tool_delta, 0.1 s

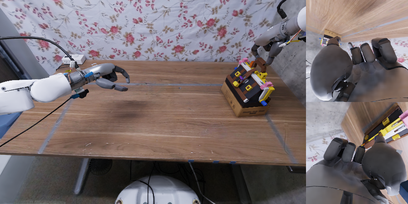R 466 362 578, 40 91 3, 9 -1 -100, 42, tips -43 -136 237, -44 -191 238, -13 -138 139, 5 -143 129, 24 -149 124. L -115 418 490, 67 74 -1, 8 -5 100, 31, tips -57 147 225, -55 186 225, -25 148 130, -6 153 123, 13 163 111. Camera 617, -1 73 69, 100 1 0

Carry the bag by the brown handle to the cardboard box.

R508501510499502500458t500500500i500500500m500500500r500500500l500500500 L500500500500500500503i500500500
